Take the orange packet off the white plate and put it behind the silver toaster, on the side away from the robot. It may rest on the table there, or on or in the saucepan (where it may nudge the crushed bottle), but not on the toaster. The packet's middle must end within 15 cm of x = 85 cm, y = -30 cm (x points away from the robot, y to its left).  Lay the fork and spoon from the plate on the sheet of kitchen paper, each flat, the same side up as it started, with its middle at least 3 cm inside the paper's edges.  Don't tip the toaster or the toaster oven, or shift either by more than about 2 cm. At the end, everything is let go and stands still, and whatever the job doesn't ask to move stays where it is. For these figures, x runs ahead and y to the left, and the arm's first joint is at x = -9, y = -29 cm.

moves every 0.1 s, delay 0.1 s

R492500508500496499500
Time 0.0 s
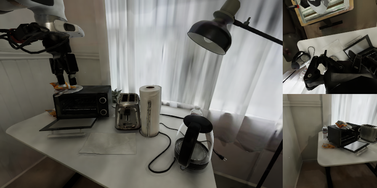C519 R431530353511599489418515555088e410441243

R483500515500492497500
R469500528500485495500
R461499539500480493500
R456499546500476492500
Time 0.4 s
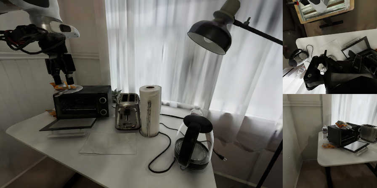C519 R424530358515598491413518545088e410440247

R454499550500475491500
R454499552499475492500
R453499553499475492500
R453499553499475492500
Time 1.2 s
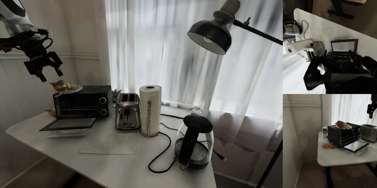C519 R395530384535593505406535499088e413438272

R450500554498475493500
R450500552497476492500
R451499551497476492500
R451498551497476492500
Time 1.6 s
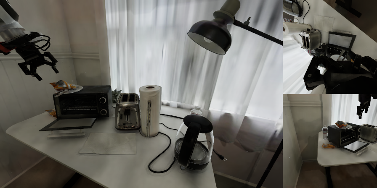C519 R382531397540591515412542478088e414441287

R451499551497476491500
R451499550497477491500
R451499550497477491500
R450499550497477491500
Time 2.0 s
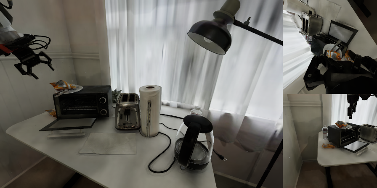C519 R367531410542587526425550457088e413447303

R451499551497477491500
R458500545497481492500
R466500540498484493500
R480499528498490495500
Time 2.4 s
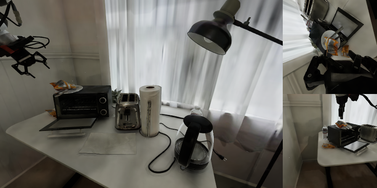C519 R350531424542584536442555439088e407457315

R492498518498495496500
R499496510499498497500
R503494506499499497500
R504494504500500497500
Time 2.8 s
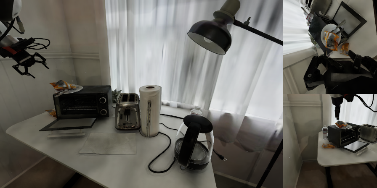C519 R347532428541584537445554436088e404461319

R504494503500500497500
R503495503500500497500
R504496503500500497500
R504496503500500497500
R504496503500500497500
R504496503500500497500
R504496503500500497500
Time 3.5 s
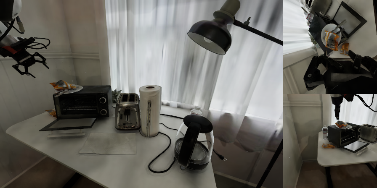C519 R347532428541584537446554436088e404461319

R503497503
R502498502
hold
hold
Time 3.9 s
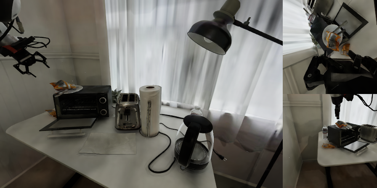C519 R348531429543583537447556436088e403462320

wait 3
R504508505
R509517510499502500500
R514528516499503501500
R517535521500504502500
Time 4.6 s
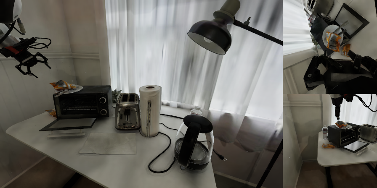C519 R350533430544582536447556436088e403463321

R514534521500504503500
R511532519501503503500
R508527517502502504500
R506523514502501504500
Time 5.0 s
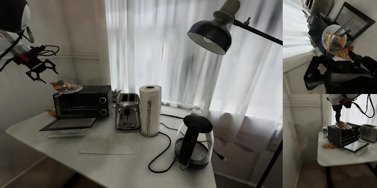C519 R356543435546583532446555437088e403467325

R504519512502501504500
R504516510502500504500
R502514509503500504500
R502512507503500503500
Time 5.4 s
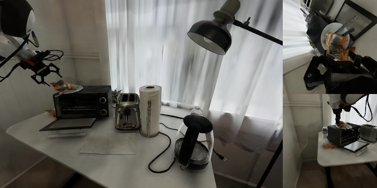C519 R359548438546583532445555437088e404469327

R502511506502501503500
R502511505502501503500
R502511505502501504500
R501510505503500504500
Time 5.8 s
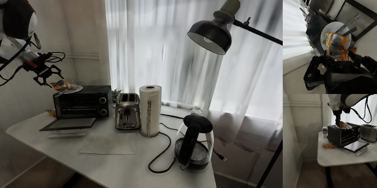C519 R360551439546583532445555437088e404470328

R500508504503500504500
R499506503502501503500
R499504501502501503500
R498503501502501503500
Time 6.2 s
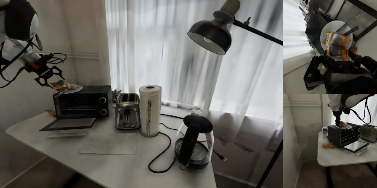C519 R361552440546583532445555437088e405471328

R498503501502501503500
R498503501502501503500
R498503501502501503500
R498503501502501503500
R499503501502500503500
R500502500
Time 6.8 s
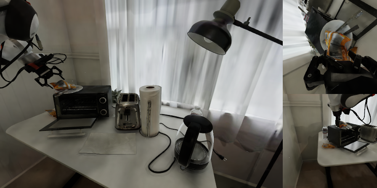C519 R360552440545583533444555438088e405471328

R501502498
R501501497
R501500497
R501500497
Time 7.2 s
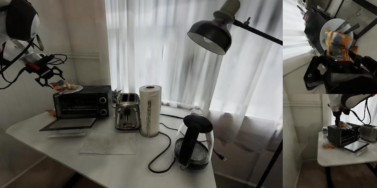C519 R360553441544583534443554438088e405471328

R501500497
R501500497
R501500497
R501500497
R501499497
R501497497
R501496497
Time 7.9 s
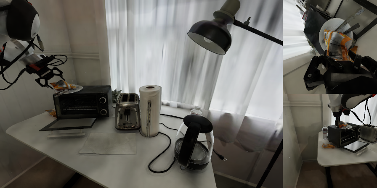C519 R360554441543584534443554438088e405471328

R501496498
R501496498
R501497498
R501498499
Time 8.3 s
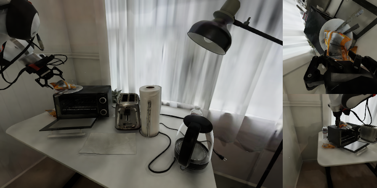C519 R360553440543584534443554438088e406470328

R501498499
R500498499500500500460
R500497499500500500460
R500497499500500500460
R500498499500500500460
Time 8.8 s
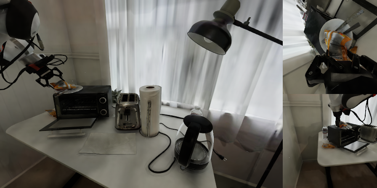C519 R360554440543584534443554438077e406470328

R500498499500500500460
R500498499500500500460
R500498499
R500498499
R500498499
R500498499
R501486499
R501476499
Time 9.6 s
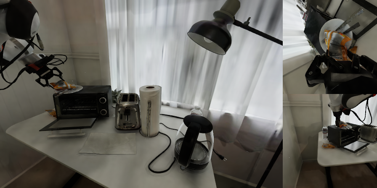C519 R360553440543584534443555438076e406469327

R505458501502504503490
R510445501503508505490
R530457507503512508490
R548475514503514509490
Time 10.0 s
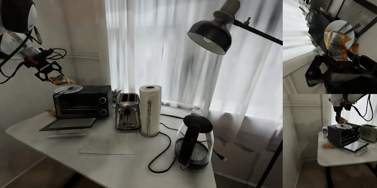C519 R361542442542583537440555443076e408466325

R562494519503515510490
R566508523504514510490
R567513523504513511490
R565512522505513511490
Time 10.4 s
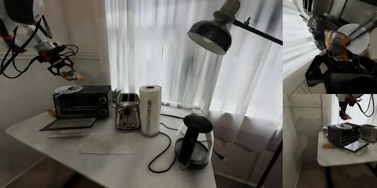C519 R383538449539585535426551457076e416463324

R563508521505513510490
R562505521505513510490
R561505521505513510490
R561505522506513510490
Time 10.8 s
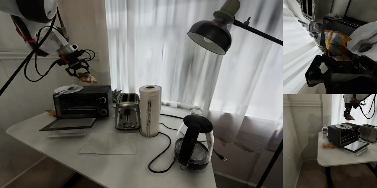C519 R401540456535587535417546469076e424463324

R562506523506513511490
R561507524506513511490
R561508526505513511490
R560509529505512511490
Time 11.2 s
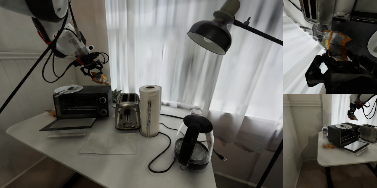C519 R423541462532587537410540483076e431463324

R558510533506512511490
R557510536506512511490
R548510534505510510490
R538510531504509509490
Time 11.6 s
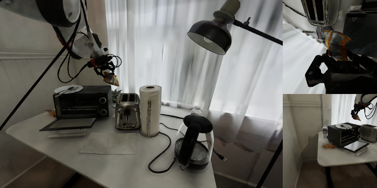C519 R443542467529588538405532498076e438466325

R521508525503505507490
R507506520502502505490
R499505516501500503490
R496504513
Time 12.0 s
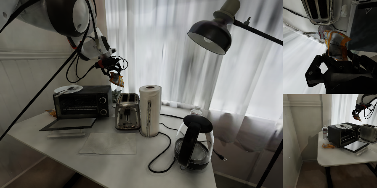C519 R451544471527588539404527504076e441470328

R496504512
R496504511
R496504511
R496504511
R496504511
R496504511
R496505511
R498503510
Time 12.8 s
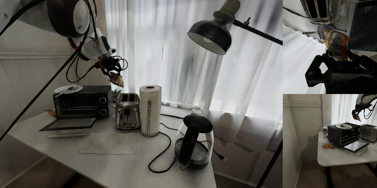C519 R450545472526588539404526504076e441471328

R501500508
R503497506
R504495505
R504494505
